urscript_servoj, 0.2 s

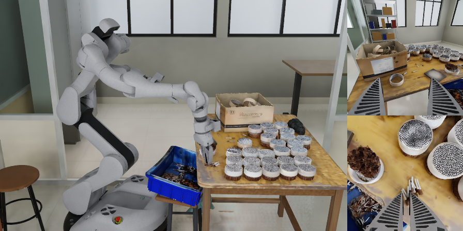R joints 16 -26 -71 -59 13 -62 56, 640 -178 19, 13 16 -98, 79 -61 0, 16. L joints 128 -4 -9 -164 -5 17 -5, 336 269 183, 93 2 -38, 2 -100 -1, 119. Camera 1021 -1732 843, -32 88 -34, 94 34 0
servoj([0.2875, -0.4618, -1.2348, -1.0238, 0.2270, -1.0842, 0.9851]) # right
rq_move(222) # right
servoj([2.2397, -0.0659, -0.1594, -2.8541, -0.0911, 0.3052, -0.0930]) # left
rq_move(2) # left

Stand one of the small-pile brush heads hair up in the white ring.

servoj([0.2974, -0.4638, -1.2473, -1.0166, 0.2489, -1.0771, 0.9680]) # right
rq_move(218) # right
